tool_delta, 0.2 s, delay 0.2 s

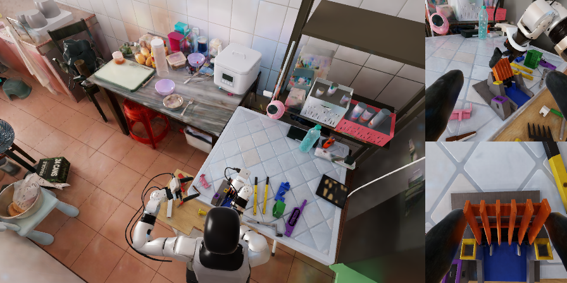R 153 1087 478, 17 91 39, 86 5 -50, 73. L -70 965 419, 94 6 32, 33 -12 -94, 82. Camera 1199, 1 82 57, 100 -2 0

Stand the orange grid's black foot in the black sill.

R495499503500497499459 L500500500500500500501
